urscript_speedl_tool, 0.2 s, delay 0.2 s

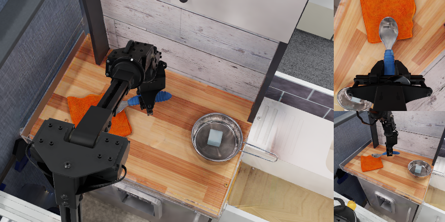R -42 800 376, -2 100 -1, -21 1 98, 21. Camera 857, 0 92 40, 100 0 0

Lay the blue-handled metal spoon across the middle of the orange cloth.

speedl(in_tool([0.085, -0.015, 0.009, -0.01, -0.01, 0.36]), a=5)
rq_move(255)
